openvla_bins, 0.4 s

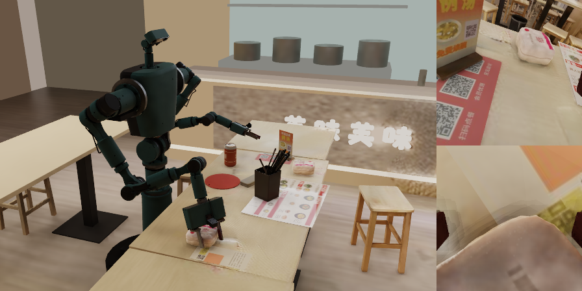R -25 346 1508, 22 97 4, -81 21 -55, 75. L 212 -46 2268, 89 43 -19, -23 5 -97, 86. Camera 868, 0 -94 -34

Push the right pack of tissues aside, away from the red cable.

85 120 148 128 98 117 219 128 128 128 128 128 128 255
